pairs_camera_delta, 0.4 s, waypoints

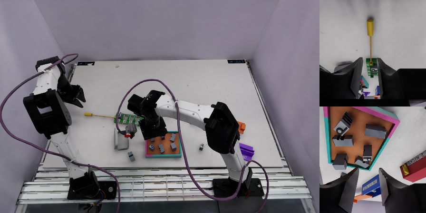R 3 112 870, -1 56 83, -35 -78 52, 39. L -386 -17 948, 2 56 83, 17 -82 55, 30. Camera 881, -2 -56 -83

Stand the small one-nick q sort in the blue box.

R: position x=+2 y=+7 z=+6 rotation rx=-0.9 ry=+1.8 rz=-1.4 grip=-1 | L: position x=+1 y=-1 z=+0 rotation rx=+0.3 ry=+0.1 rz=+0.1 grip=+1
